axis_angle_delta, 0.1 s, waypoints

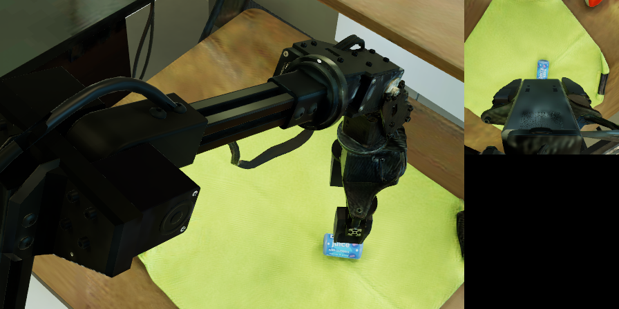R 366 -8 79, -1 -2 -100, -73 -68 2, 52. Camera 35 -200 622, 43 44 -79, 72 -70 0

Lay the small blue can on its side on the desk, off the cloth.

position: 0.0 -0.4 -0.8; rotation: 0.20 -0.07 -0.98 4.4
